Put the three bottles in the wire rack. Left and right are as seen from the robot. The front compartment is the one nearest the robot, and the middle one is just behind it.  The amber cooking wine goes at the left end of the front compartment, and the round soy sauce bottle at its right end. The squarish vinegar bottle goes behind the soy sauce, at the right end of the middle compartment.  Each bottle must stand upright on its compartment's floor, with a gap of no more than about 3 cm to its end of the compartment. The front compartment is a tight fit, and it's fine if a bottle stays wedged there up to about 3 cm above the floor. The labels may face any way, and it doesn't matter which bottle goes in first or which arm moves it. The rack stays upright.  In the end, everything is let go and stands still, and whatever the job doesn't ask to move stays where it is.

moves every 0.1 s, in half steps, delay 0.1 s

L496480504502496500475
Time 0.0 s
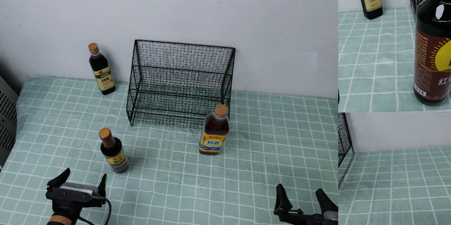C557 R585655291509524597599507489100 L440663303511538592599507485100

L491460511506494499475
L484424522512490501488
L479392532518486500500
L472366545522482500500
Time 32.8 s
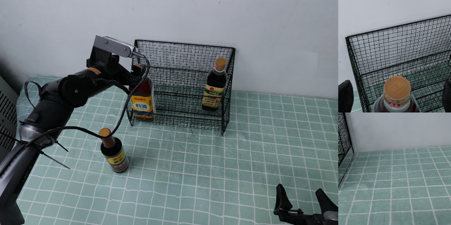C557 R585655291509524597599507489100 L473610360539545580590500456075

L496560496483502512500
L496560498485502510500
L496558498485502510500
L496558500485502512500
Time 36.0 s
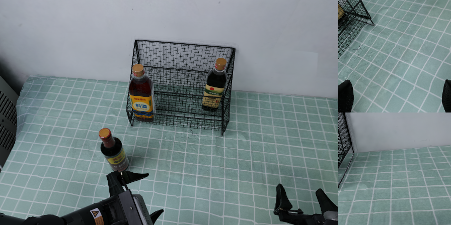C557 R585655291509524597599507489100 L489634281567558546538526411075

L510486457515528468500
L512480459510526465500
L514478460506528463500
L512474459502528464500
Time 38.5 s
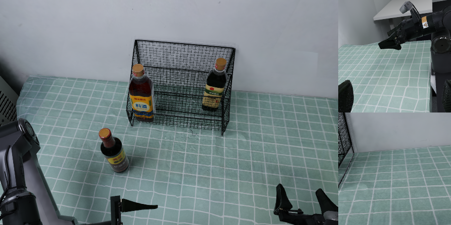C557 R585655291509524597599507489100 L493627264597518518514521403075

L487510554497470526500
L484506556493468527500
L482502556490468525500
R490496503498494500475 L480494556488468519500
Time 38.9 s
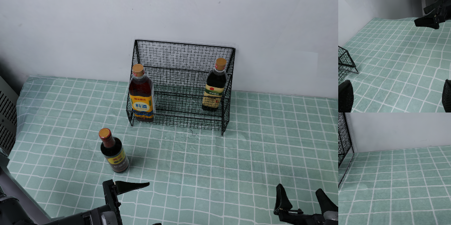C557 R585655291509524597599507489100 L490628277587531539533521408075

R481490506496488500475 L477486555486468516500
R463482514494478499488 L477474555483466510500
R450472519494472499500 L478466557482466504500
R434464525494464499500 L476454559486466497500
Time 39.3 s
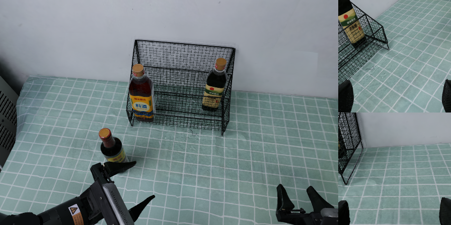C557 R581655292501528596600507497075 L483626289571542556554518418075

R424462526494460497500 L476442561489466491500
R414460529494456497500 L472432565494466484500
R409460529494456497500 L471424567500466482500
R399454532493456495500 L463430568504466483500
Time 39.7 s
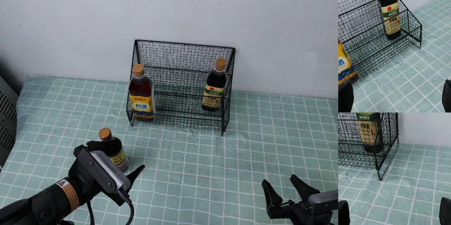C557 R568650296479533592598506520075 L476618301557544569573511433075

R393450535493458495500 L455438567506464483500
R381444540493458495500 L442458564509462487500
R372440543493460495500 L432472561509460491500
R366436548493464495500 L423490554507460493500
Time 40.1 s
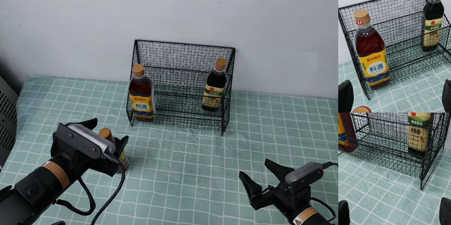C557 R550642301457539582590506544075 L465611311540540582588508453075

R364436550495468494500 L419504549506460495500
R364442550495472492500 L415524537502460498500
R362454548495476490500 L412536527500460498500
R359466540495478490500 L407544516498458498500
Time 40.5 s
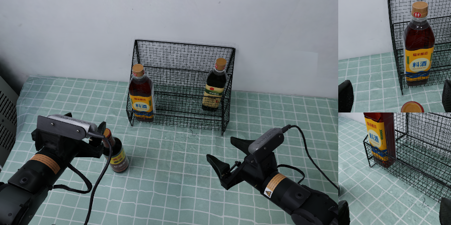C557 R527631310443543571579505560075 L449615318517542589597508478075

R357478537495480490500 L406548508498458498500
R354484529497480490500 L407552497498458498500
R352492523497480490500 L407552493500458498500
R350504511497482490500 L410552485500458498500
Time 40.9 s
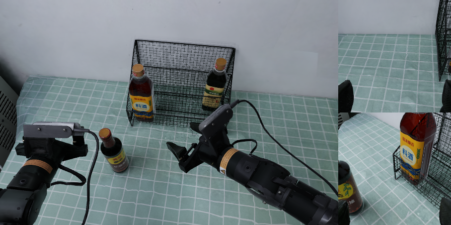C557 R502627316437547562571504570075 L432627318493548587600508504075

R350512503497482490500 L411550479500458498500
R361518496499484492500 L417550470502458496500
R372522491499486492500 L418550466502458496500
R400522490499490494500 L428544465504462498500
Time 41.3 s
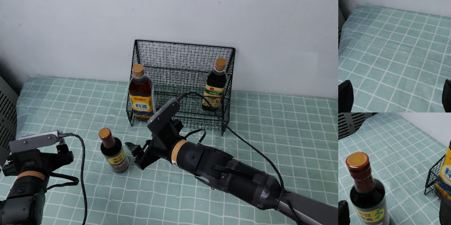C557 R477629316433551554563502577075 L417639312471553580595508529075

R425518490501492494500 L434538465504464498500
R459512494502496496500 L451524473506472497500
R482506498 L462516480506478499500
R496502502 L477500492508488501500
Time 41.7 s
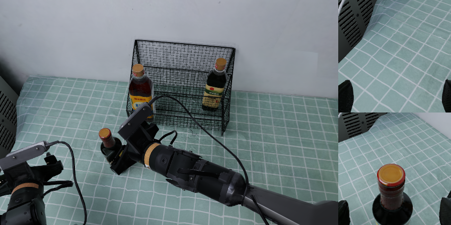C557 R465632314431552550560501580075 L407648305457557570588507548075

L488490503508494503500
L495484509510498503500
L495482509510498503500
L495482509510500503500
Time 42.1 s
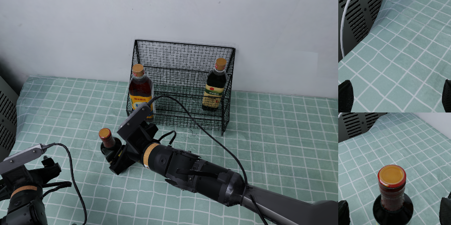C557 R465632315431552551560501580075 L405650304455557568585506551075

L495482511508500503500
L497486508506502503500
L498490504
L498494502
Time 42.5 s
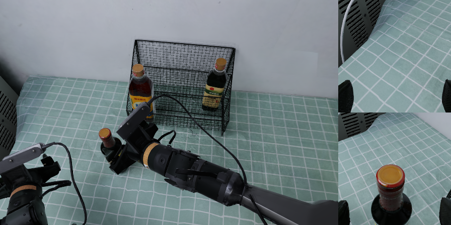C557 R465632315432552551560500580075 L405648305454555570586506551075

L498496502
hold
hold
hold
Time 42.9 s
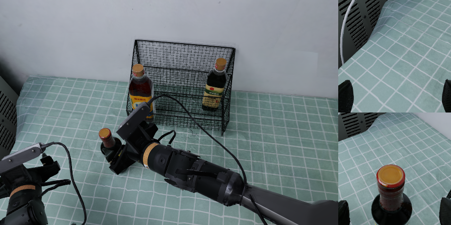C557 R465632315432552551560500580075 L405648305454554571586506551075

hold
hold
hold
R488506505
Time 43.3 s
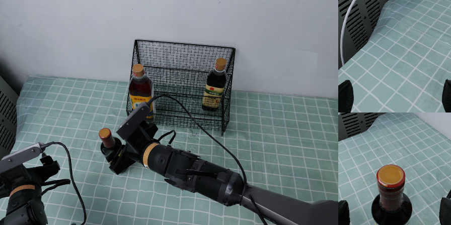C557 R465632315432552551560500580075 L405647305454554571586506551075

R479514512
R466524522
R457530529
R455530531
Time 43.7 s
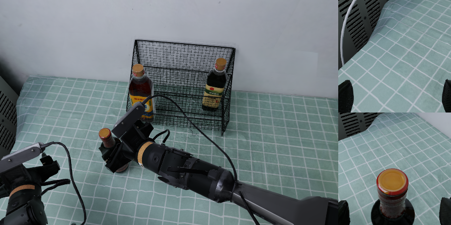C557 R461635317432553551560500580075 L405647305454554571586506551075

R457526529
R464518522500500502483
R472510519500500504483
R483500512500500504491
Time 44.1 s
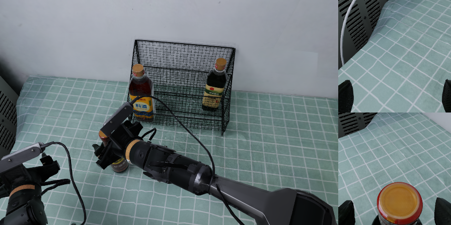C557 R454641321433554551560500580063 L405647305454554571586506551075

R493496507
R498494504
R500494504
R500494504
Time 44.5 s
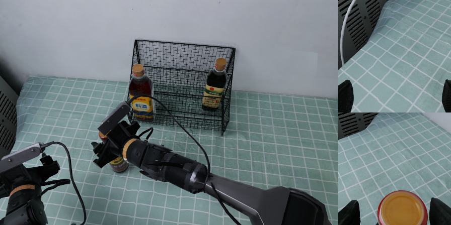C557 R453641322433554551560500580058 L405647305454554571586506551075

R500494504
R500494504
R498496502
hold
hold
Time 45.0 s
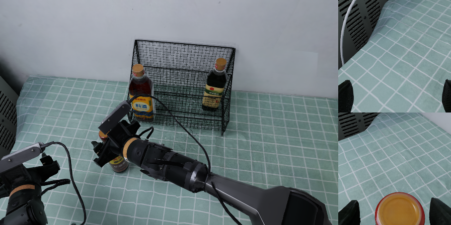C557 R453641322432553551560501580058 L405647305454554571586506551075

R500498500500500500460
R500500500500500500460
R500500500500500500460
R500500498500500500471
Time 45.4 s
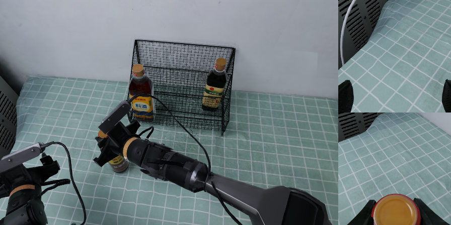C557 R452641322432553551560501580029 L405647305454554571586506551075

R500500498500498500471
R500500498500498500472
hold
hold
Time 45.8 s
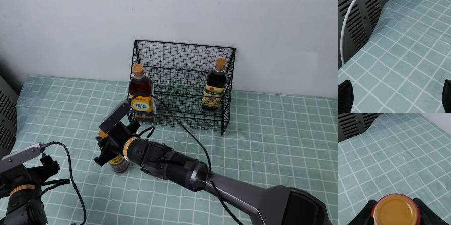C557 R453641322432553550560501580029 L405647305454554571586506551075

hold
hold
R500482500
R500462500
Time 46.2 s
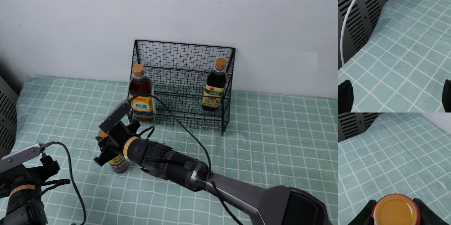C557 R453641322432553550560501580029 L405647305454554571586506551075

R504426502502504500490
R508392501502510502490
R531362509505516506490
R548332515509518511490
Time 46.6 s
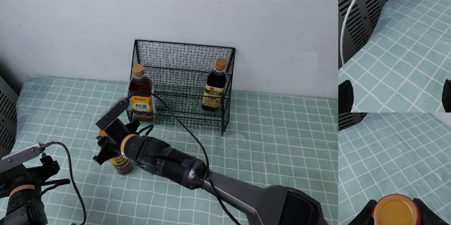C557 R454641323438561550563499578029 L405647305454554571586506551075

R575314527512520521490
R598300532517524526490
R619306542521528528490
R631324547521530526490
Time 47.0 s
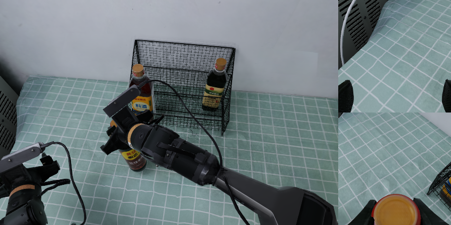C557 R465630326447564555571498570029 L405647305454554571586506551075

R638348548520532522490
R640364548518534518490
R639368546518534518490
R639366544520532518490
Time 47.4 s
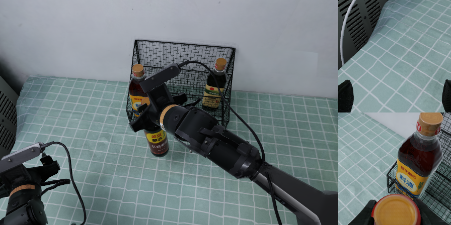C557 R486619334458563565583497556029 L405647305454554571586506551075

R639366544522530518490
R639368546524530518490
R634378551524526516490
R630388553524524514490
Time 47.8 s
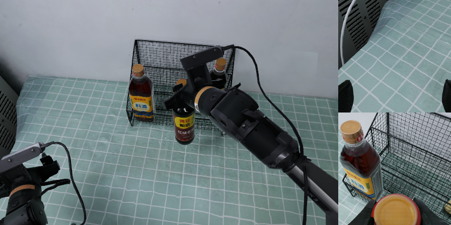C557 R508611342470562573592498540029 L405647305454554571586506551075

R614402555522518514490
R598410554524514514490
R573410545526506515490
R554412541528502515490
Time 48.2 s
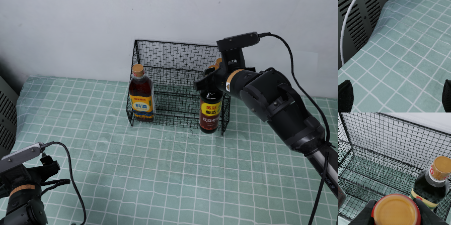C557 R527611352480563575596497528029 L405647305454554571586506551075

R531410531528498515490
R516412522528498515490
R505412514527498513490
R501408508527498513490
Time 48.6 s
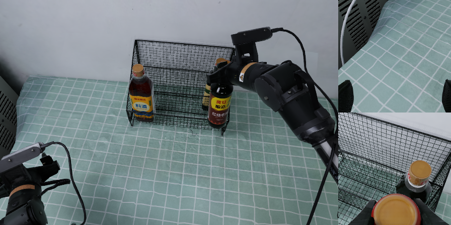C557 R533611357480564575596498528029 L405647305454554571586506551075

R498404504527498513490
R498402504529498513490
R500402502529498513490
R500404502527500513490
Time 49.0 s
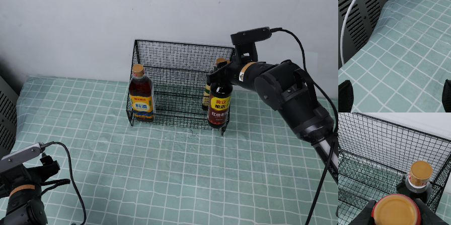C557 R533611357479563575596498528029 L405647305454554571586506551075

R500412502525500513490
R502430498521500510490
R504458498513500507490
R502488500
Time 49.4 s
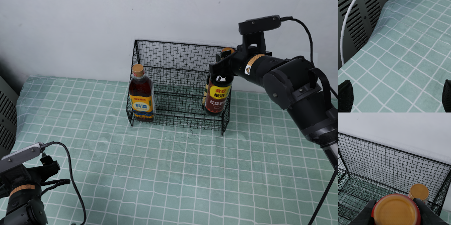C557 R533600358475553581596500529029 L405647305454554571586506551075

R502504502
R500508502
R500510502
R500508502
R500508502
R500508502
R500508502
R500508502
R498506500
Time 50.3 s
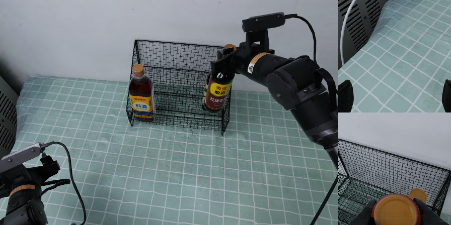C557 R533599358475552582596501528029 L405647305454554571586506551075

R498504500
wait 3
R502506504
R505514508
R510522515
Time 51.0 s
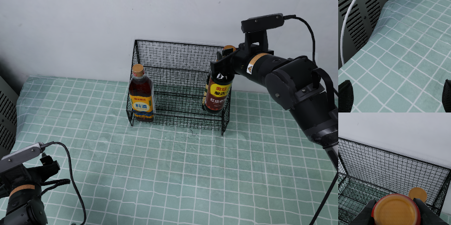C557 R533600358476553581596501528029 L405647305454554571586506551075

R510528521
R508530519
R504532516
R499534508
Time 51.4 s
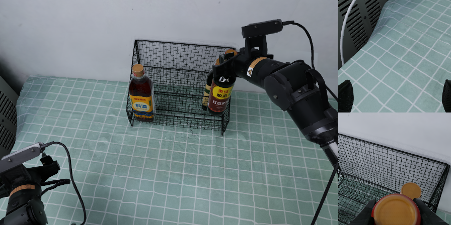C557 R536606361477554581596500527029 L405647305454554571586506551075

R496532504
R496530500
R498524498504498504490
R500530496
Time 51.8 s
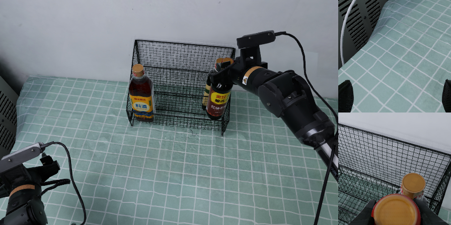C557 R535614362476554581596500529029 L405647305454554571586506551075

R500534496
R502540496
R502544496
R500544496
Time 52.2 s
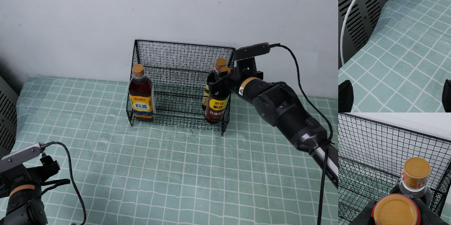C557 R536621361476553581596500529029 L405647305454554571586506551075

R500562496
R500576496
R500588496490502497490
R502592496485502495490
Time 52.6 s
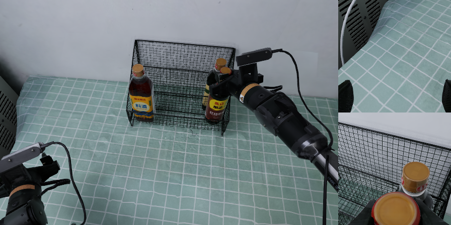C557 R536622362474544586596500529029 L405647305454554571586506551075

R504598496481504496490
R499602494477510490490
R497604494475516489490
R495604494475520487490
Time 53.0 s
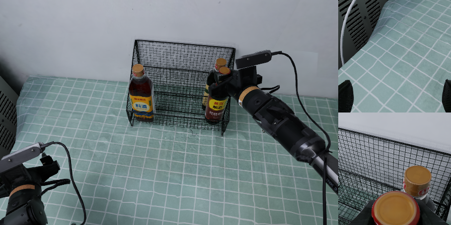C557 R535622362474541587596499529029 L405647305454554571586506551075

R498604496473524487490
R508602495473526493490
R520598496474528497490
R529594493474530503490
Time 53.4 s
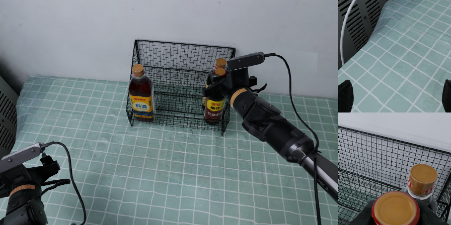C557 R533623362480542589597496524029 L405647305454554571586506551075

R535590492477530506490
R539590492475534509490
R541590492475536511490
R540590494475534507490
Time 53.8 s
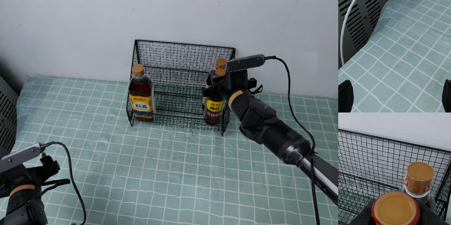C557 R533623362483541590598497520029 L405647305454554571586506551075

R537590492475530507490
R535590492475528507490
R533590493475526507490
R533588493474526505490
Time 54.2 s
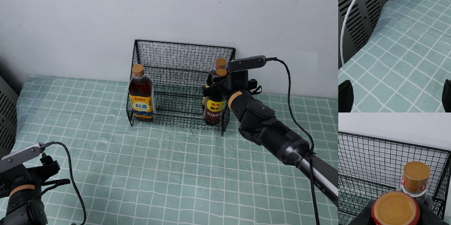C557 R534623362485540590598498518029 L405647305454554571586506551075

R533590493474526505490
R531586493474524505490
R529582493476522504490
R527576493478520502490
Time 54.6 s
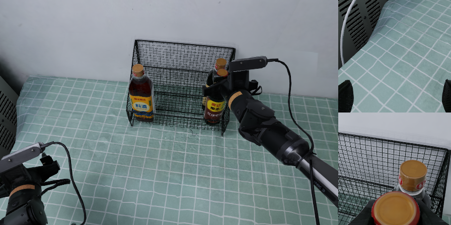C557 R535623362486541590599500515029 L405647305454554571586506551075

R525576493478518502490
R523576494478518500490
R523576494478516500490
R521576494480516500490
